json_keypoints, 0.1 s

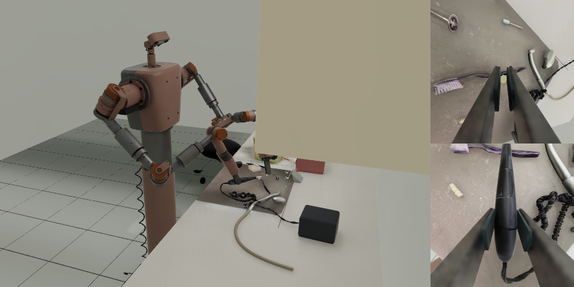R 477 -78 63, 35 27 -90, 60 -80 0, 28. L 600 46 73, 26 -33 -91, 43 -80 41, 8. Camera 941 -1680 859, -32 88 -34, 94 34 0
{"right": {"points": [434.2, -110.5, 170.7, 462.3, -59.2, 63.3, 491.0, -97.2, 63.2]}, "left": {"points": [568.2, 85.5, 181.5, 605.6, 35.0, 78.4, 593.8, 57.3, 66.9]}}

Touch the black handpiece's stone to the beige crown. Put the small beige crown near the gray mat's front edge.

{"right": {"points": [434.1, -110.6, 170.6, 470.6, -70.3, 63.1, 482.6, -86.3, 63.1]}, "left": {"points": [564.6, 71.0, 184.7, 604.0, 20.1, 83.0, 593.9, 34.6, 73.7]}}
